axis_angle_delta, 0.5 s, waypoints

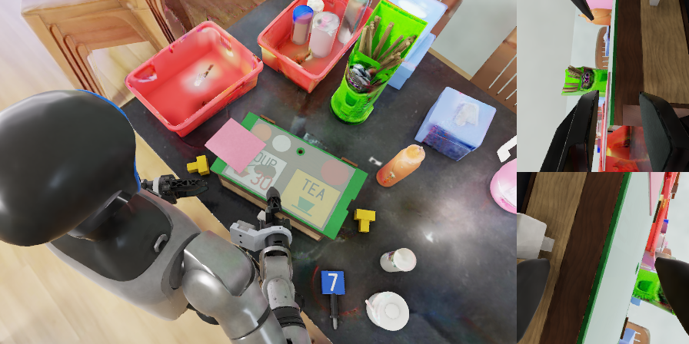R 178 -144 95, 76 43 -49, 44 22 87, 75. L 147 16 91, 53 -85 0, -4 -2 -100, 28. Camera -4 -202 809, 31 15 -94, 43 -90 -1

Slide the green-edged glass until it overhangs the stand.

right position: -0.7 -0.6 -1.0; rotation: -0.64 0.77 -0.06 2.8; gripper: 7.7
left position: -1.1 -1.9 0.4; rotation: 0.35 -0.50 -0.79 3.5; gripper: 2.7
